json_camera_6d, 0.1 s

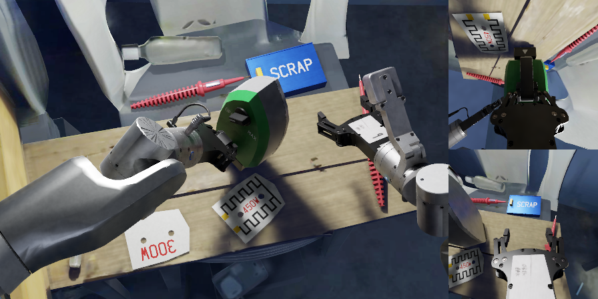R 196 -60 1018, -33 -51 79, 92 -36 16, 70. L -1 -10 991, 39 -6 92, -67 -70 24, 22. Camera 1119, 0 -33 -95
{"right": {"position": [0.196, -0.060, 1.018], "rotation": [-0.202, -0.782, -0.589, 0.921, -0.356, 0.157], "gripper": 0.070}, "left": {"position": [-0.001, -0.010, 0.991], "rotation": [-0.632, 0.708, 0.314, -0.668, -0.704, 0.243], "gripper": 0.022}}

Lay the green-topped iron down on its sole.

{"right": {"position": [0.196, -0.061, 1.018], "rotation": [-0.204, -0.781, -0.590, 0.921, -0.358, 0.155], "gripper": 0.070}, "left": {"position": [0.001, -0.006, 0.987], "rotation": [-0.541, 0.796, 0.271, -0.775, -0.597, 0.207], "gripper": 0.000}}
